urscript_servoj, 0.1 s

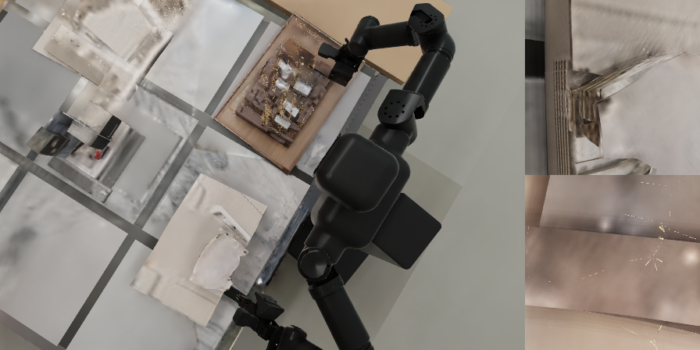R joints -53 -88 97 -97 -92 46 -7, 225 -515 37, -1 0 -100, 10 -100 0, 0. L joints 102 31 43 -120 52 -2 -13, 73 525 121, 65 4 -76, 6 -100 0, 0. Camera 203 180 1386, 5 -9 -99, -84 -54 1
servoj([-0.9171, -1.5373, 1.7009, -1.7010, -1.5994, 0.8071, -0.1188]) # right
rq_move(255) # right
servoj([1.7756, 0.5380, 0.7462, -2.0881, 0.9098, -0.0301, -0.2182]) # left
rq_move(255) # left

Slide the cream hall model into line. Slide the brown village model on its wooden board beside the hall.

servoj([-0.9204, -1.5501, 1.6987, -1.7174, -1.5549, 0.8092, -0.0855]) # right
